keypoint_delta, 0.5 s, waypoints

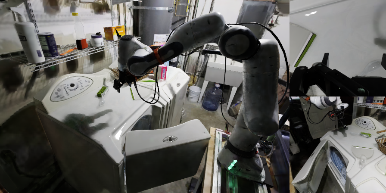R -107 448 818, -8 96 26, -69 13 -71, 90. Camera 601, 3 52 86, 100 -6 0

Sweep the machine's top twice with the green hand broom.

R340559558511471533468473591
